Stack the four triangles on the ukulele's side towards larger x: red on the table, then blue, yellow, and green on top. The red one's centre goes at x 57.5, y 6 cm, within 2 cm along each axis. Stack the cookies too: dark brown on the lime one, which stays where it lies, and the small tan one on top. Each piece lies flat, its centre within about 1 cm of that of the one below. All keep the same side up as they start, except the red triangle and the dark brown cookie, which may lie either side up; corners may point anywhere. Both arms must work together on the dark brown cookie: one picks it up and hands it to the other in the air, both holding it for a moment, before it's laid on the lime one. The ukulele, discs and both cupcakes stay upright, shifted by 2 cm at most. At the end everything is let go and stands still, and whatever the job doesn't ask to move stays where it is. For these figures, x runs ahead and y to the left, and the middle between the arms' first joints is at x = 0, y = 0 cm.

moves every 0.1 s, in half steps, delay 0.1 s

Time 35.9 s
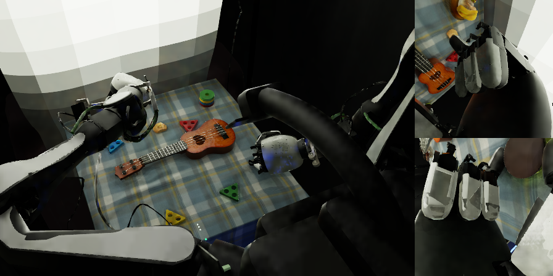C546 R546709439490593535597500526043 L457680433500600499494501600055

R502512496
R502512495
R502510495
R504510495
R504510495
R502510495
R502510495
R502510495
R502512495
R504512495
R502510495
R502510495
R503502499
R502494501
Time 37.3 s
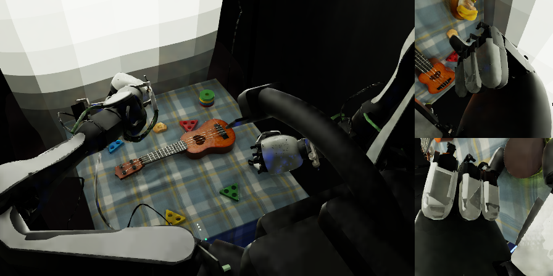C546 R546709439490593535597501526043 L457680433500600499494501600055

R502496496
R501496494
R499500493
R500504496
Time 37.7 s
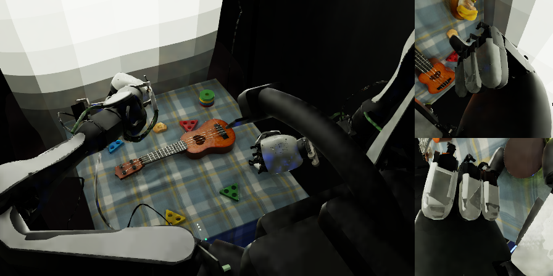C546 R546709439492594534597499525043 L457680433500600499494501600055

R499502497499498502518
R499502497499498502518
R500502496500498500511
R498502495500498500509
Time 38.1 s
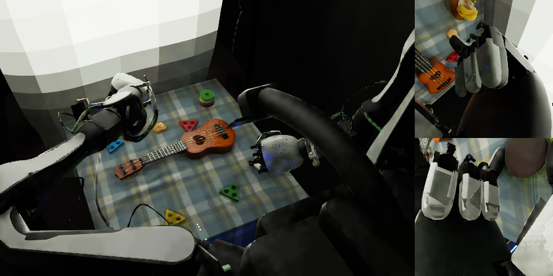C546 R546709439491593534597500525048 L457680433500600499494501600055

R498502495500500500507
R499502497500500500506
R500502496498500499505
R500502496498500499505
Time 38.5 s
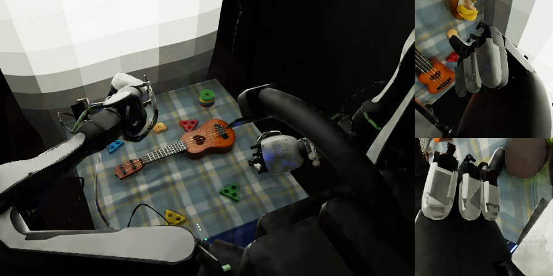C546 R546709439491593535597500525050 L457680433500600499494501600055

R499488497498500499508
R499476497500500500508
R497448497502498501507
R497424501502498501506
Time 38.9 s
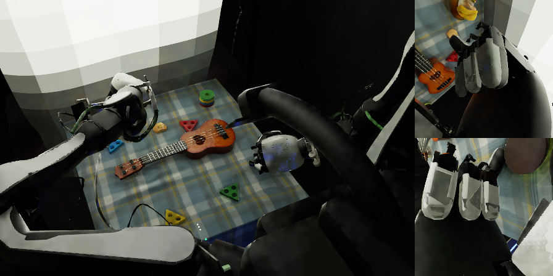C546 R547708437493594533597499525053 L457680433500600499494501600055

R498440505504498502505
R500468509505500502505
R501490503
R498496499
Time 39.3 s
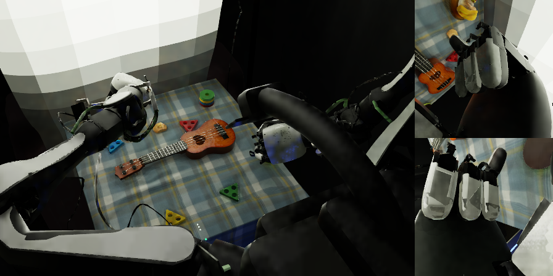C546 R546699438492594534597499525054 L457680433500600499494501600055

R498496499
R498496499
R498496499
R498496499
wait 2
R498496499
hold
R514472508494506499500 L506512516504510500500
R528448517484512497500 L514524532509522500500
R530440526490512498500 L515528531507522499500
R534436537494512499500 L516534533504524500500
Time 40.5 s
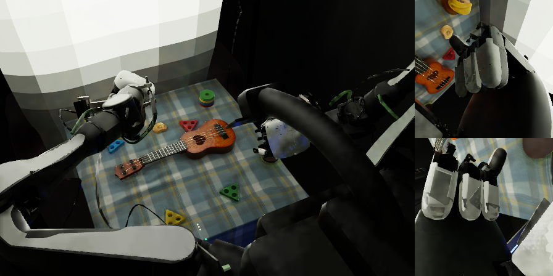C546 R549695438494597525598501521054 L459681437500600504503496600055

R540440538487514499500 L518536543506528501500
R531452534494508499500 L514530532503522499500
R537452545496510498500 L518534534500524500500
R543454541488514497500 L519536546503530499500
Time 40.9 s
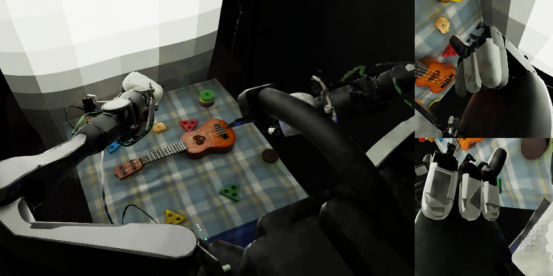C546 R556686443497599516599501513054 L462686444501600508518492598055

R528464535496508500500 L516528533502522501500
R533466543498510499500 L518532534500522500500
R539470539488512497500 L522538545499530502500
R535466544491510500500 L523544552497534503500
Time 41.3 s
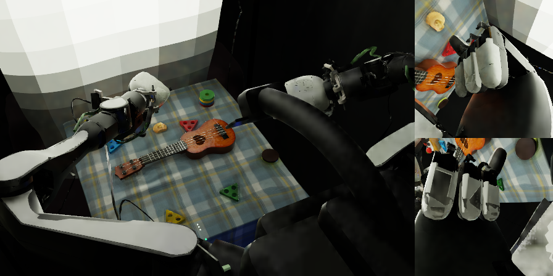C546 R562681447500600505600500505054 L464692451502600509535491593055

R532468547497510501500 L523542547495530502500
R525480533496508500500 L522534540495524502500
R508486521 L518528532493516501500
R502494510 L516524527493512501500
